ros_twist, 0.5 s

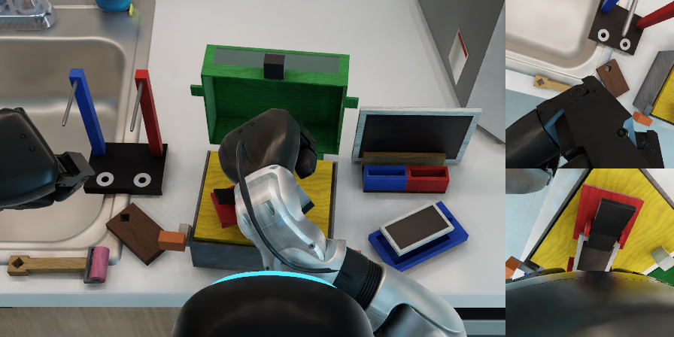R 347 -8 95, 11 -23 -97, 83 56 -4, 44, tips -43 56 122, -41 108 117, -61 44 48. L 295 232 149, 16 -13 -98, 33 -93 17, 0, tips 35 86 117, 35 91 113, 60 45 48. Camera -114 -2 757, 59 3 -81, 4 -100 -2

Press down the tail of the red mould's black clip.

right_twist: {linear: {x: -0.005, y: -0.010, z: -0.025}, angular: {x: 0.01, y: 0.00, z: -0.14}}
right_gripper: {position: 0.030}
right_thumb: {thumb_x: 0.000, thumb_y: 0.000, thumb_z: 0.000}
right_index: {index_x: 0.000, index_y: 0.000, index_z: 0.000}
right_middle: {middle_x: 0.000, middle_y: 0.000, middle_z: 0.000}
left_twist: {linear: {x: 0.000, y: 0.000, z: 0.000}, angular: {x: 0.00, y: 0.00, z: 0.00}}
left_gripper: {position: 0.000}
left_thumb: {thumb_x: 0.000, thumb_y: 0.000, thumb_z: 0.000}
left_index: {index_x: 0.000, index_y: 0.000, index_z: 0.000}
left_middle: {middle_x: 0.000, middle_y: 0.000, middle_z: 0.000}
